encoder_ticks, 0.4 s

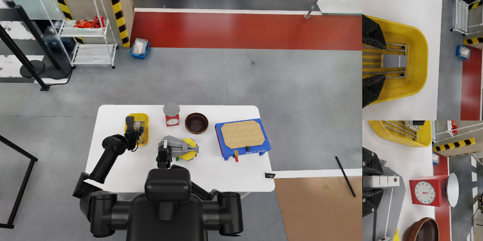R joints -12 -11 56 -107 -40 24 -68, 445 38 99, 87 -2 -50, -2 -100 0, 22. L joints -23 34 -25 -98 69 48 45, 585 239 81, 70 4 -71, 5 -100 0, 45. Camera -88 -32 1374, 49 -2 -87, 0 -100 2
1914,1924,2688,831,1593,2321,1271,22,1781,2432,1767,930,2835,2598,2561,45

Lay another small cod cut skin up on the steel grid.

1908,1922,2680,791,1573,2357,1245,6,1781,2432,1767,930,2835,2598,2561,46
